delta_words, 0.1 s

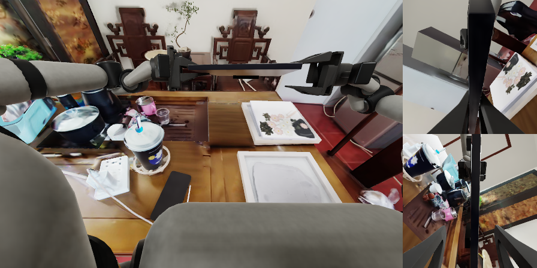R 243 161 375, -100 1 1, 0 -91 42, 54. L 11 152 376, 100 1 -1, -1 90 -44, 10. Base. Camera 432, 0 72 69, 100 0 0

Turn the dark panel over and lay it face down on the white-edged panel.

R left 22 down 2 near 1 tipaway 0 open 2 L right 0 tipaway 0 close 10 B500500500
